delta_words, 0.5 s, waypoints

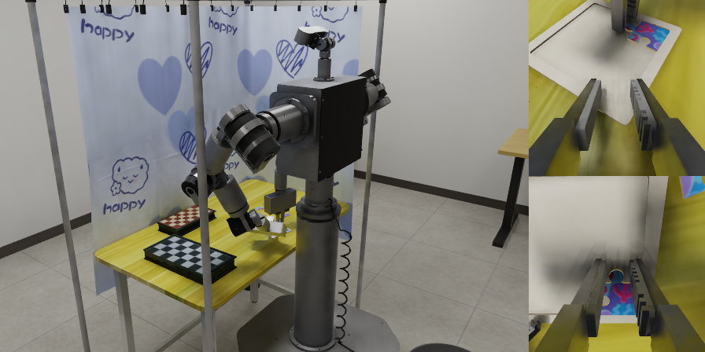R 67 885 1806, 0 100 -1, 76 1 65, 15. L 35 883 1726, 23 61 76, 96 0 -29, 20. Camera 901, 0 34 94, 100 0 0

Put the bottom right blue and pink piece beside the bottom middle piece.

R down 4 near 1 tipaway 0 open 1 L down 2 near 2 tipnear 1 open 1
